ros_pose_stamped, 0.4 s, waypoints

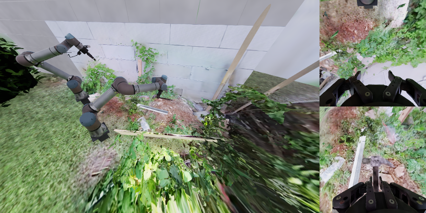R 803 -400 150, -24 10 -97, 90 40 -18, 24. L 379 428 540, 47 -2 -88, 2 100 -1, 88. Camera 137 -1172 998, 47 52 -71, 74 -67 0
right_pose: {position: {x: 0.8028, y: -0.4002, z: 0.1499}, orientation: {x: -0.547, y: -0.827, z: 0.022, w: 0.128}}
right_gripper: {position: 0.0236}
left_pose: {position: {x: 0.3795, y: 0.4282, z: 0.5401}, orientation: {x: 0.009, y: 0.970, z: -0.009, w: 0.241}}
left_gripper: {position: 0.0876}

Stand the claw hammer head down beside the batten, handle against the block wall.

right_pose: {position: {x: 0.8038, y: -0.4013, z: 0.1661}, orientation: {x: -0.548, y: -0.827, z: 0.021, w: 0.125}}
right_gripper: {position: 0.0000}
